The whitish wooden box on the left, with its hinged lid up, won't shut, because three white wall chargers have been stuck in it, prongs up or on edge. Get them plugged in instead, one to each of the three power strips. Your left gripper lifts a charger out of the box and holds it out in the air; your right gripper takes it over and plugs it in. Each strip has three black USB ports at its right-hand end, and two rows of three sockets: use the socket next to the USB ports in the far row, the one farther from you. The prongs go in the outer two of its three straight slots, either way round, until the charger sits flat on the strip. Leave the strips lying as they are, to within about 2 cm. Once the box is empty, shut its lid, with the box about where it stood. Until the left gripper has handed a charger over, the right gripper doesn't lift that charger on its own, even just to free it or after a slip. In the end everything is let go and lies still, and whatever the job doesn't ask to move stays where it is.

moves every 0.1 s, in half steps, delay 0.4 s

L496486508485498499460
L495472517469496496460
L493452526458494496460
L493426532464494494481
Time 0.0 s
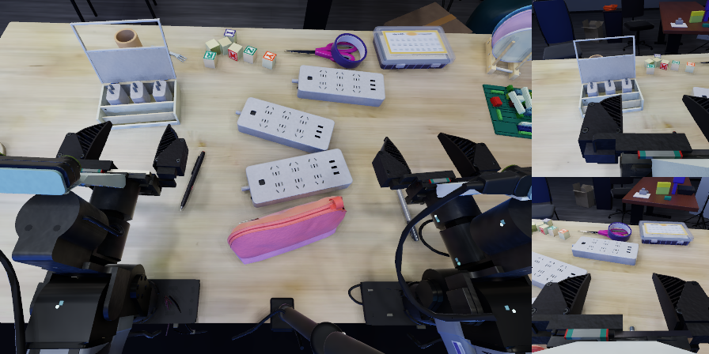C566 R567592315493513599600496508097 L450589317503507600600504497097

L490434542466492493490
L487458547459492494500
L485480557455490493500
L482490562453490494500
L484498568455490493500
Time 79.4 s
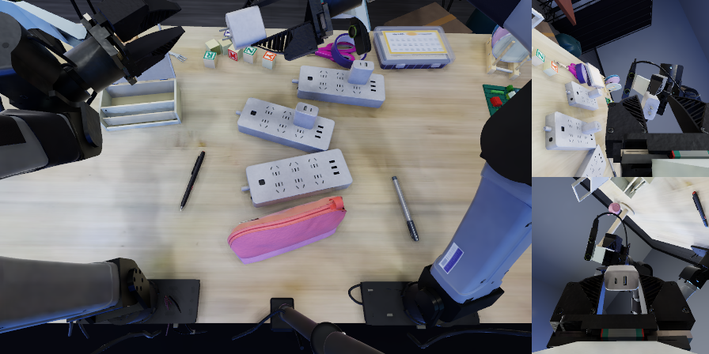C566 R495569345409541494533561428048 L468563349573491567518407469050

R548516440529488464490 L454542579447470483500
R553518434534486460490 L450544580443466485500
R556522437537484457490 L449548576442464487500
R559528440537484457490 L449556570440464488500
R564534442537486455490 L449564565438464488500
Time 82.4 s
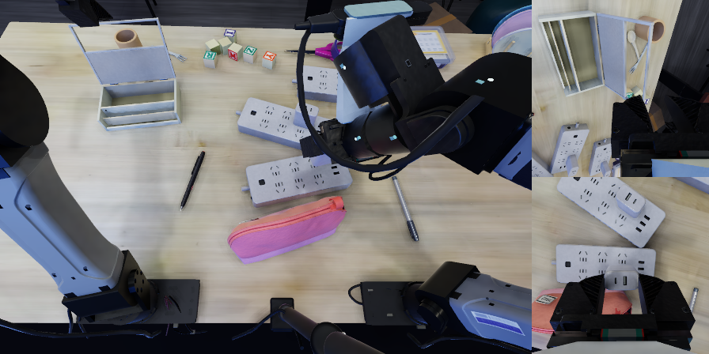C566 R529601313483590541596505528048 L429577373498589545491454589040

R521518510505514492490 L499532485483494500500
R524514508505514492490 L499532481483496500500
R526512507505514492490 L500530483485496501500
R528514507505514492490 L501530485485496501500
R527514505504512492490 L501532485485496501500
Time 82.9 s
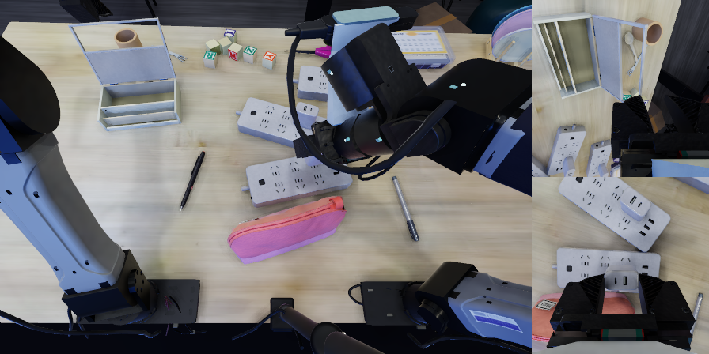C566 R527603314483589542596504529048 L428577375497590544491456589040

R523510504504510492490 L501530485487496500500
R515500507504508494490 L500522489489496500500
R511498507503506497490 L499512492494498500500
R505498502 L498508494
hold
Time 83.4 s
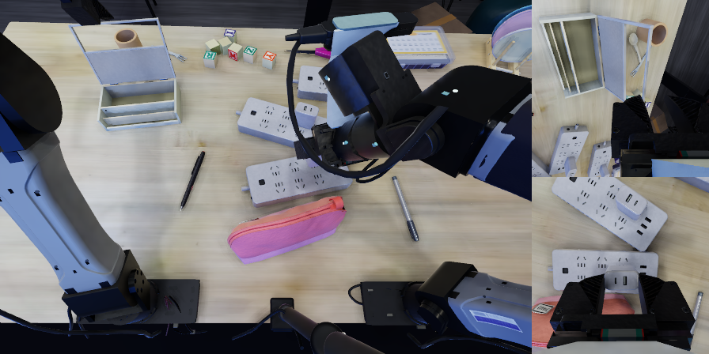C566 R528605314486589543597502526048 L428579374496591541490459591040

hold
L501496502
L501496502
L499496503
hold
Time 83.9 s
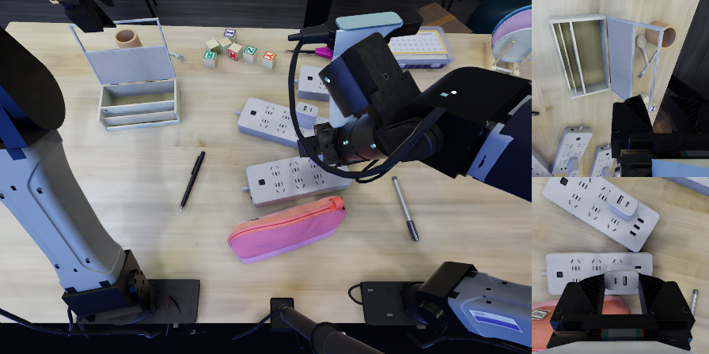C566 R530605315490589545597500522048 L428582373496593537489463592040

L500496500
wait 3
R496508501497498499490
R492514503495498498490
R490518502494498496490
R487518505494496496490
R485514505494496496490
R484510508495498498490
R483504511
R484496510
R486490509
R486492509
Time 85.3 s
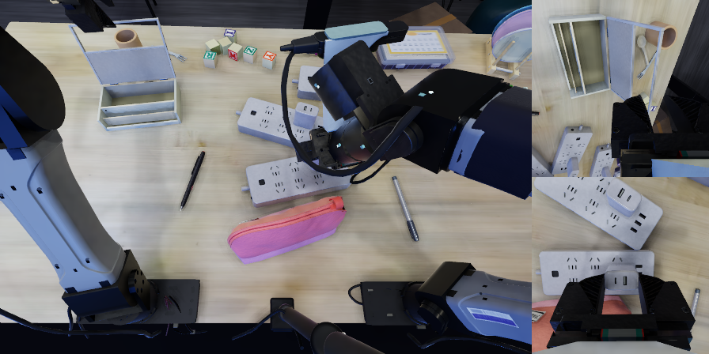C566 R530609315493591540597497523048 L428582373496593537489463592040

R486490509
R486492509
R488492509
R493494505
R496498501
hold
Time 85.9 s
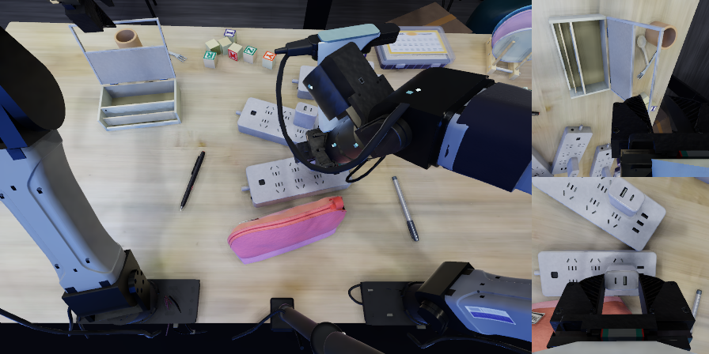C566 R529610315493592539597497524048 L428582373496593537489463592040

hold
hold
R496500499
R496500501
hold
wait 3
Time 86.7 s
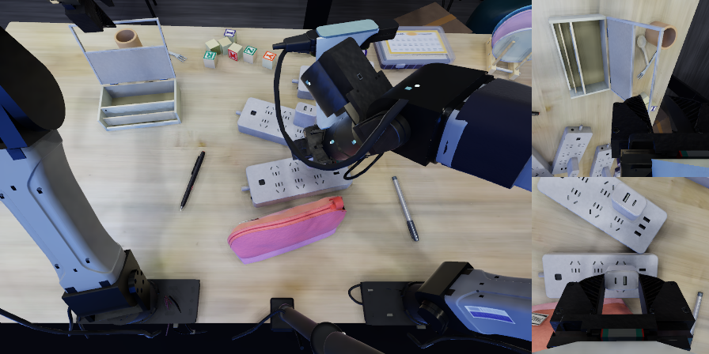C566 R528609316493592540597498524048 L428582373496593537489463592040

R500500500499498498490
R500500500499496498490
R500504500
R503510497499496496490
R503512497496496495490
R503516497496496495490
R505516496495496493490
R505514496496496495490
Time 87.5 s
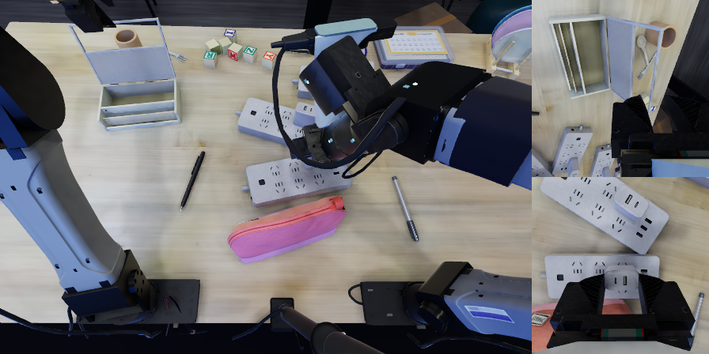C566 R527609316492591540597498524048 L428582373496593537489463592040

R505512496496496495490
R505512496496496495490
R505512496496496495490
R506512493496496495490
R506512493496496495490
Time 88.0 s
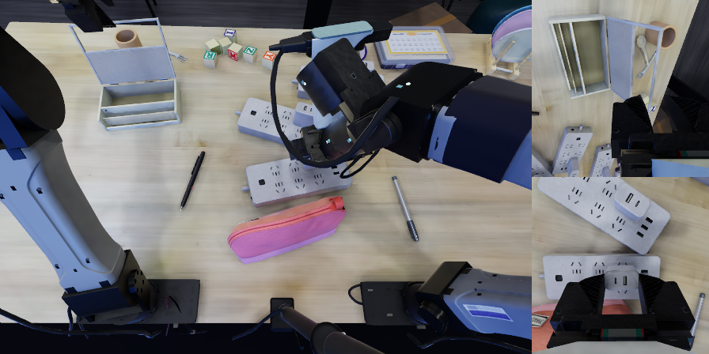C566 R527610316493592538597497524048 L428581373496593537489462592040

R506512493496496495490
R506512493496496495490
R506512493496498495490
R506512493
R506512493
R506512493
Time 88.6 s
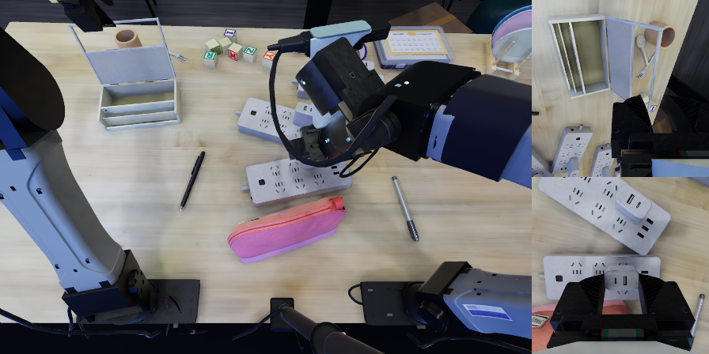C566 R527610317493592538597497525048 L428581373496593537489462592040

R508512493
R508512493
R503498497497500499490
R500486500500500500490
R501486497503502503490
R505486496507504506490
R509486495510506509490
R510488492513506512490
R508488493512506510490
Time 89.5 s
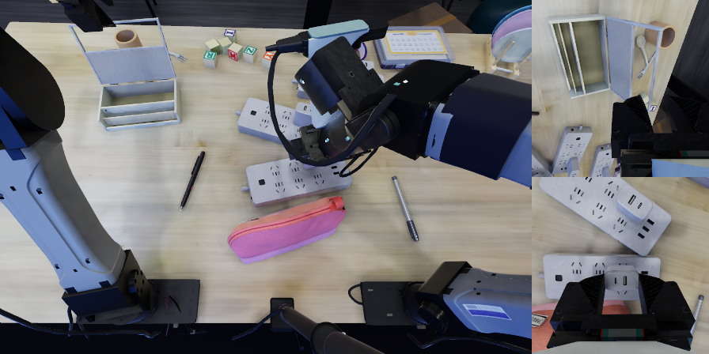C566 R527610317493592538596497526048 L428581373496593537489462592040

R506488493507506508490
R507488495504506505490
R507488495504506505490
R507488495504506505490
R507488495504506505490
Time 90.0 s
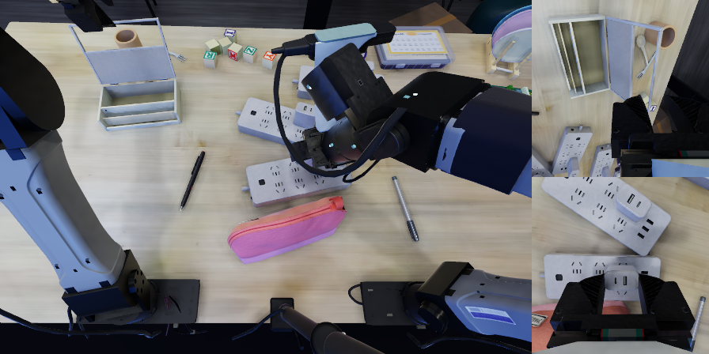C566 R527610316490591541597498526048 L428581373496593537489462592040

R505488496504506505490
R504488499503504503490
R501490502
R501492504
R501494502
R501496502
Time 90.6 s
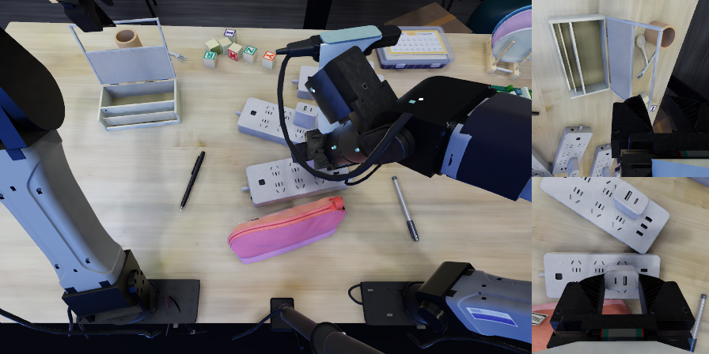C566 R528610315490590542597500524048 L428581373496593537489462592040

R501496502
R501496502
R501496502
R501496502
R501498502
R499496504
R499496503
R499496503
R499498503
R497498503
R497498503
R497498503
R497498503
hold
R499498503
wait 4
R499504503499498498490
R498508501
R500510500
R500514500497498497490
R500518500496498495490
R502522499493498494490
R500522500494498496490
R502518499496498495490
R499514498
R499514498
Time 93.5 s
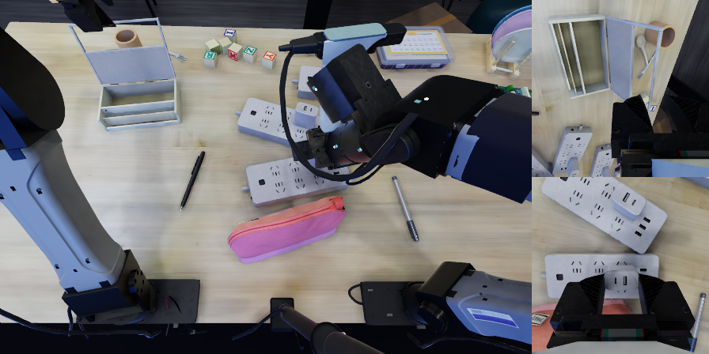C566 R528609316490590543597500523048 L428581373496593537489462592040

R502514499
R502514499
R502514499
R500512500
R500510500
R501508497
R501502497
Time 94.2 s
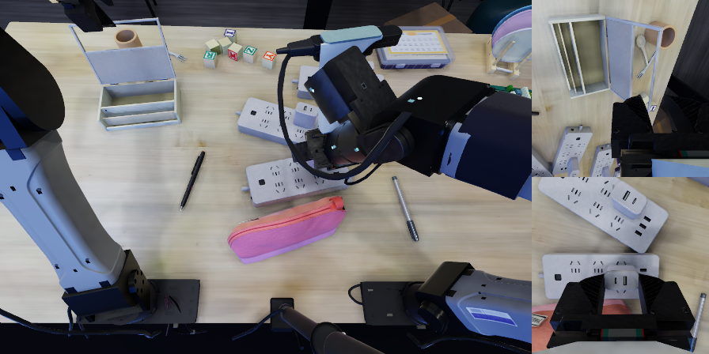C566 R528610316491590542597499523048 L428581373496593537489462592040

hold
hold
hold
hold
hold
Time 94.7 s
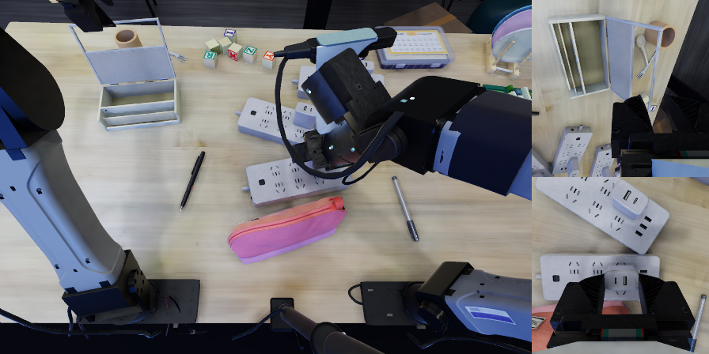C566 R528612316492591541597498524048 L428581373496593537489462592040

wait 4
R501506497
R503512497501500502490
R503518497501502504490
R503520497
R501520497
R501516496
R501512496
R501510496
R501510497
R501510497
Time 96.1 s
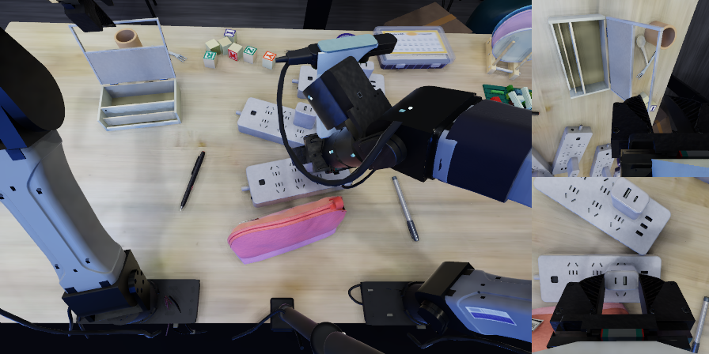C566 R528614316491590542597499524048 L428581373496593537489462592040

R501508497
R501508496
R501506496
R501506496
R501506496
R501506496
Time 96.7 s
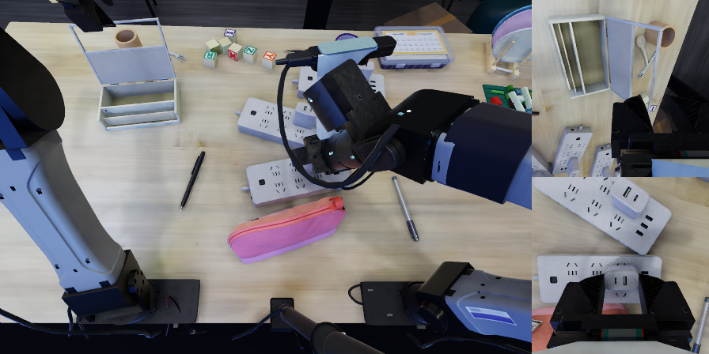C566 R528614316491590543597499524048 L428581373496593537489462592040

R501506496
R501506496
R501506496
R501506496
R501506497
R501506497
R501506496498500501521 L500528513500498500500
R499506496498500501521 L500556523500494500500
R499504496498500501516 L500550523
R494492507 L498542529504496501500
R495490508 L497536537507496502500
R495490508 L498534518504496501500
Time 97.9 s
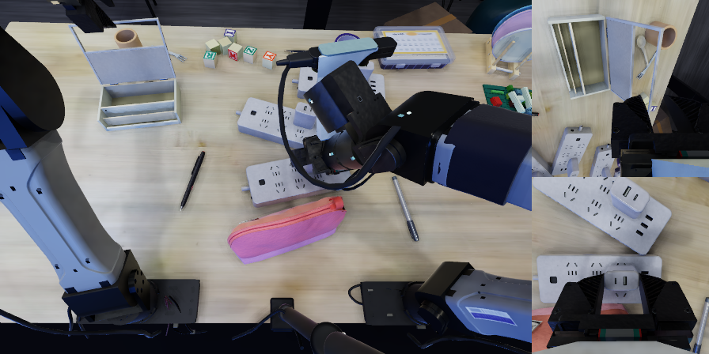C566 R528615315491590542597499524059 L428584373496593537489463592040

R495490508 L500522500
R496460501 L504512477506496500500
R498430494 L507490466511496502500
R501408485 L506472459516496503500
R510426479 L503466484518496504500
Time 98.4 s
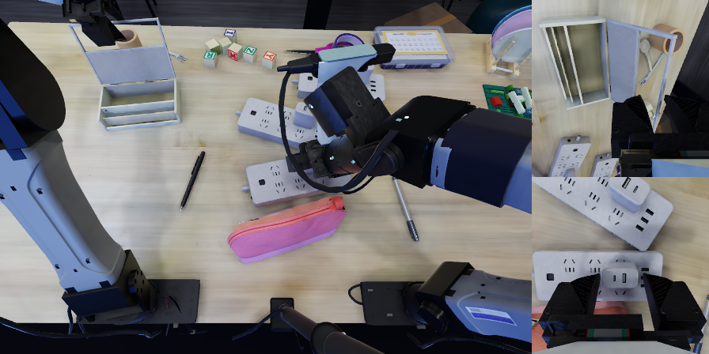C566 R529616314491591541597499524067 L428592375496593536488463592040

R516428469 L502478487518496504488
R522430462494500496500 L502492482518496502488
R522414460496500495500 L504498469516496503493
R517428466 L500488483516496503500
R519458470 L501492478522496503500
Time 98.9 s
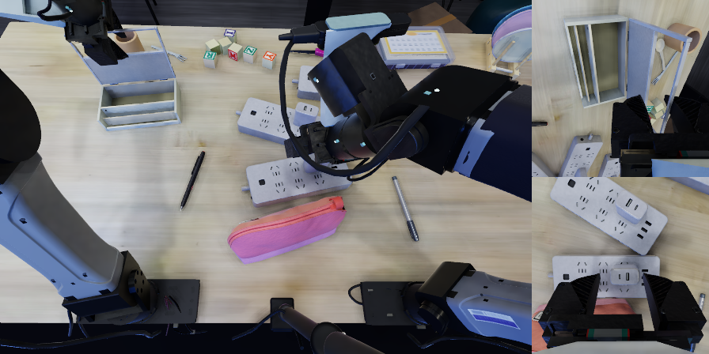C566 R527605316488589544597501523067 L429593367496592539488461591037

R522488473495500493500 L502508465527496503500
R520496480495500493500 L502514465520496503500
R516494486 L501514474527498503500
R513492489 L500516487536498504500
R511490490 L500518487531498504500
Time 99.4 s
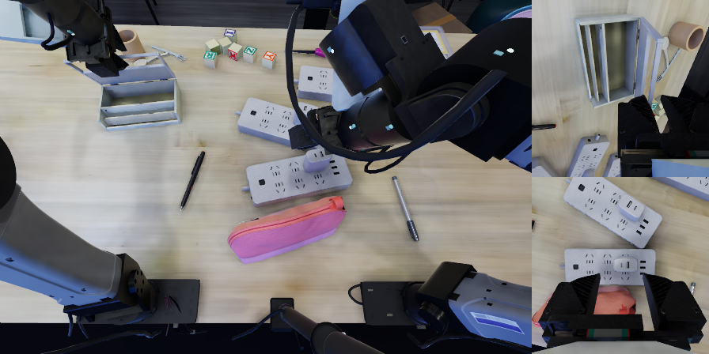C566 R527593313488589543597502524067 L431596358495589544489455589028

R510490492 L498522490536498504500
R507490495 L496520501544498505500
R504492499 L495514504538498505500
R503496501 L493510509537496503500
R501496504 L490500525542496504500
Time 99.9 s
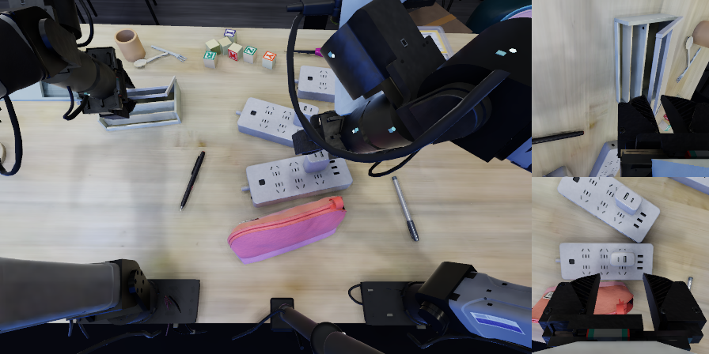C566 R529594311490591541597501524067 L433605345494585552490448585028

R499496504 L490498514537496503500
R499498503 L493492509530496502500
L494472500526496501500
L497464486522498501500
L499446468515498501500
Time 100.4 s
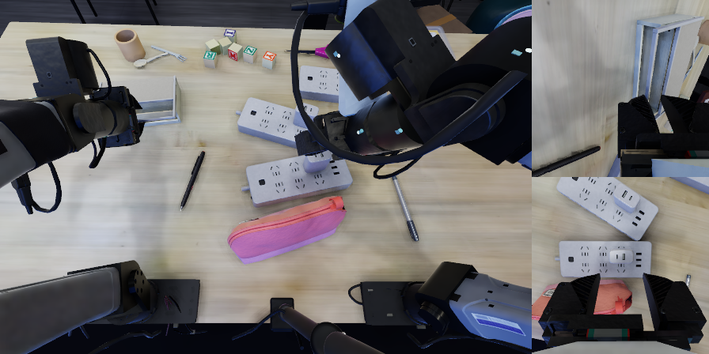C566 R529593310490591541597500524067 L434616339492577563491436577028

L500436464510498498500
L501444463
L503458467
L503466478492498496500
L500458489495498498500
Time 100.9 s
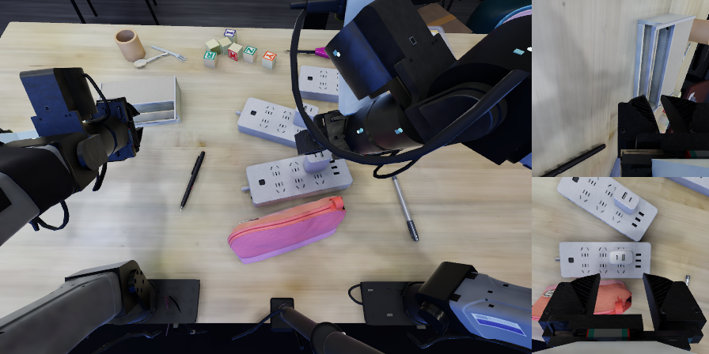C566 R529593310490590542597500524067 L434611335490569572492427568028

L499452496
L497456499
L497462499
L496464501
L497462503
